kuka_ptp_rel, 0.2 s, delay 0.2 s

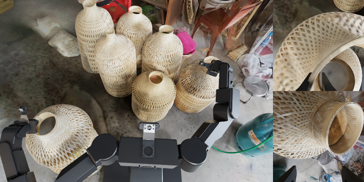R joints -77 42 43 -48 -10 68 53, 637 -455 724, 53 -22 -82, 76 -30 57, 55. L joints 85 -132 -71 101 102 -27 -69, 120 610 821, 59 6 -81, 8 -100 -2, 12. Camera -149 46 1683, 51 3 -86, 7 -100 0

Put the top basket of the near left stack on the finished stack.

R: GRIP(55.4)
L: PTP_REL {A1 2.29, A2 -0.39, A3 -4.29, A4 0.42, A5 -3.17, A6 -0.51, A7 2.82}
L: GRIP(0.0)
